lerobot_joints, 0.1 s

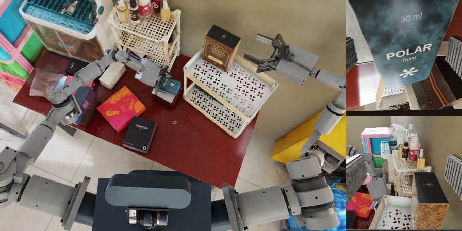R joints -77 73 143 -118 104 90 -32, 485 -284 555, 51 85 -13, 86 -51 3, 74. L joints 22 94 -34 -25 84 -54 94, 552 5 102, 5 -55 -84, 90 -33 27, 80. Camera -40 -48 1334, 33 1 -94, 4 -100 0
{"right_j1.pos": -77.5, "right_j2.pos": 72.5, "right_j3.pos": 143.3, "right_j4.pos": -117.7, "right_j5.pos": 103.9, "right_j6.pos": 90.4, "right_j7.pos": -31.8, "right_grip.pos": 92, "left_j1.pos": 22.1, "left_j2.pos": 94.2, "left_j3.pos": -33.8, "left_j4.pos": -25.1, "left_j5.pos": 83.5, "left_j6.pos": -53.6, "left_j7.pos": 94.0, "left_grip.pos": 100}

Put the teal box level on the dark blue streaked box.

{"right_j1.pos": -77.5, "right_j2.pos": 72.5, "right_j3.pos": 142.8, "right_j4.pos": -117.1, "right_j5.pos": 103.7, "right_j6.pos": 90.5, "right_j7.pos": -32.3, "right_grip.pos": 94, "left_j1.pos": 22.3, "left_j2.pos": 94.5, "left_j3.pos": -33.9, "left_j4.pos": -24.7, "left_j5.pos": 83.4, "left_j6.pos": -53.3, "left_j7.pos": 94.2, "left_grip.pos": 100}
